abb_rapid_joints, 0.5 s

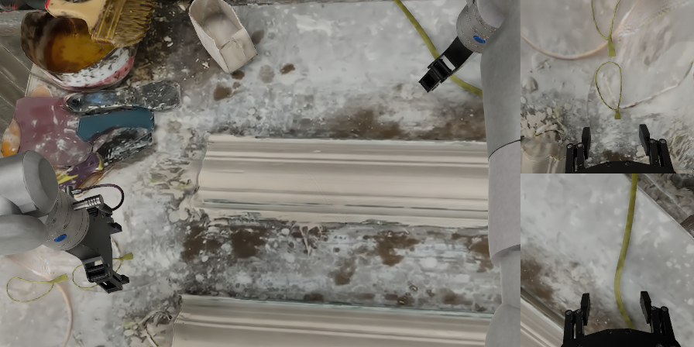R joints 51 23 -34 -45 -21 48 66, 583 -269 50, 20 18 -96, 68 -74 0, 60. L joints -85 36 117 -105 105 -62 2, 329 136 50, 1 -1 -100, 96 29 0, 60. Camera 150 -231 866, 32 22 -92, 9 -98 -20
T_ROB_R: MoveAbsJ [50.6,23.0,-33.8,-45.2,-21.4,48.2,66.2], vmax, fine, tool0;
T_ROB_R: g_MoveTo 60.5;
T_ROB_L: MoveAbsJ [-84.6,35.8,117.2,-104.9,105.0,-61.5,1.6], vmax, fine, tool0;
T_ROB_L: g_MoveTo 60.0;

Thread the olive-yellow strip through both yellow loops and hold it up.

T_ROB_R: MoveAbsJ [52.2,20.1,-33.9,-37.8,-21.4,44.5,63.3], vmax, fine, tool0;
T_ROB_R: g_MoveTo 21.1;
T_ROB_L: MoveAbsJ [-86.4,31.7,123.6,-100.9,102.4,-55.9,0.9], vmax, fine, tool0;
T_ROB_L: g_MoveTo 20.7;
